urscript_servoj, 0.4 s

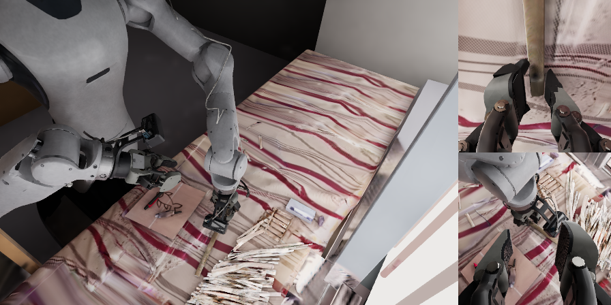R joints -65 -58 67 -128 -40 -7 66, 404 -37 315, 49 71 -51, 81 -59 -3, 45. L joints 25 -76 -8 -58 37 -27 -65, 451 84 15, 2 -6 -100, -96 -28 0, 15. Camera 773 -302 859, -42 53 -74, 78 62 0
servoj([-1.1338, -1.0040, 1.1776, -2.2412, -0.6962, -0.1201, 1.1465]) # right
rq_move(159) # right
servoj([0.4347, -1.3285, -0.1337, -1.0146, 0.6537, -0.4690, -1.1260]) # left
rq_move(224) # left

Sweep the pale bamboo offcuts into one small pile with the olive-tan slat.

rq_move(158) # right
servoj([0.4117, -1.2950, -0.1525, -1.0882, 0.6145, -0.4536, -1.1891]) # left
rq_move(255) # left
